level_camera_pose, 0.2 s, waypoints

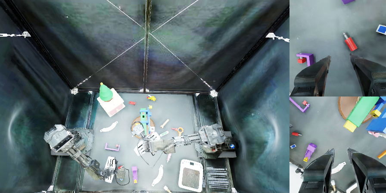R 18 985 175, -18 95 25, 79 -1 61, 21. L -165 1207 69, 33 90 29, -11 34 -93, 33. Camera 1256, 2 90 44, 100 -2 0
R504746294482595525579499561021 L459802267533590529489534407033

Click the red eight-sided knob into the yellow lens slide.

R505747294482595524579500562020 L457802264543587524514520403032
